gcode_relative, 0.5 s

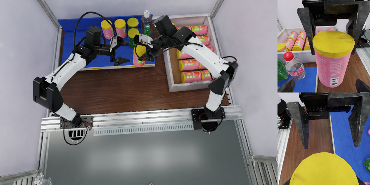R 280 -6 293, 3 77 -63, 100 -5 -1, 69. L 296 57 280, -2 -96 -30, -100 3 -3, 92. Camera -181 21 1031, 32 -1 -95, -6 -100 -1

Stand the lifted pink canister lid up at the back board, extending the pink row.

T1 G91 G1 X-1.9 Y1.0 Z0.4 A0.0 B0.0 C0.0 S58.1
T2 G91 G1 X-0.3 Y0.1 Z0.1 A-0.2 B-0.3 C0.2 S93.0
